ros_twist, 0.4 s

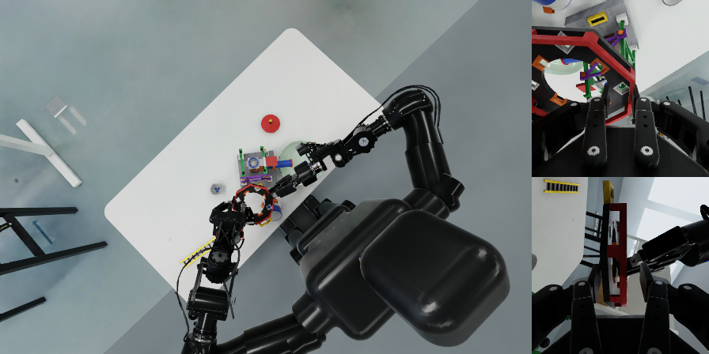R 294 61 275, 22 96 -18, -22 23 95, 44. L 350 150 274, 39 -48 -78, 82 57 6, 28. Camera 274 85 1173, 8 -6 -99, -69 -73 -1

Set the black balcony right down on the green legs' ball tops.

right_twist: {linear: {x: 0.003, y: -0.001, z: -0.002}, angular: {x: 0.01, y: 0.01, z: -0.01}}
right_gripper: {position: 0.000}
left_twist: {linear: {x: 0.003, y: 0.000, z: 0.003}, angular: {x: 0.00, y: -0.01, z: 0.00}}
left_gripper: {position: 0.000}
